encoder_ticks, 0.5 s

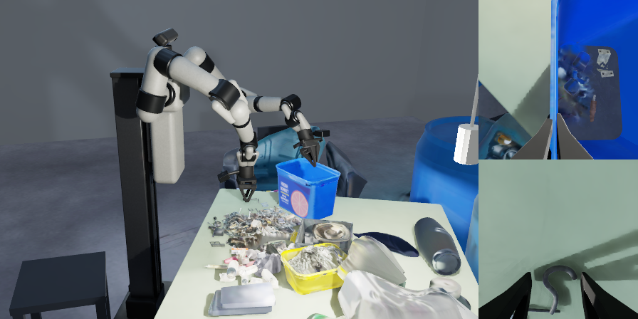R joints -73 17 -110 -92 -41 -16 -43, 285 -6 14, 0 0 -100, -23 97 0, 43. L joints -36 24 -35 -98 32 64 -19, 542 18 153, 33 -48 -81, -75 -66 9, 3. Camera 447 -1814 831, -10 93 -34, 99 10 0
1215,2241,797,998,1586,1866,1559,43,1641,2324,1646,933,2418,2780,1830,3

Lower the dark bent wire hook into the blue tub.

1220,2234,797,1006,1580,1865,1561,0,1641,2324,1646,933,2418,2780,1830,0
